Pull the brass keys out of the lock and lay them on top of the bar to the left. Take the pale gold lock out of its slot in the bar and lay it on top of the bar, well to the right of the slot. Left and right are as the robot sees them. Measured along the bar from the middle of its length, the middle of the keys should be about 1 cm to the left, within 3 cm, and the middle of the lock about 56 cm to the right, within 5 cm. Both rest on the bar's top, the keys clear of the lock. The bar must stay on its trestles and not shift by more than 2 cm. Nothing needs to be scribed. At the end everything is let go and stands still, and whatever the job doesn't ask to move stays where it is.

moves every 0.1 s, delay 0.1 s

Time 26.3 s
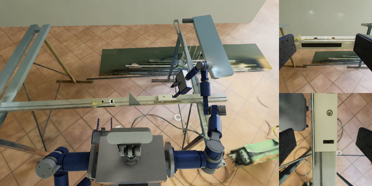C557 R563748410465594497492500600085e607712355 L436759357494501600600500506085e396757225

hold
hold
hold
hold
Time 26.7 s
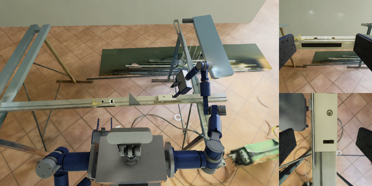C557 R563748410465594497492500600085e607712355 L436759357494501600600500506085e396757225

done
